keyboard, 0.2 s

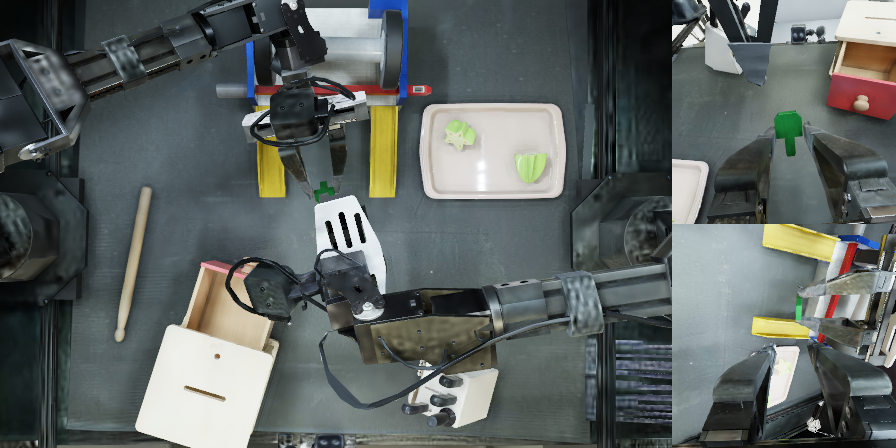R 20 659 26, -11 88 47, -23 -48 85, 27. L -8 706 69, 19 44 -88, -98 9 -16, 25. Camera 854, 1 100 3, 100 -1 0

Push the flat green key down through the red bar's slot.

R> a3 f2 i1 e1 L> x12
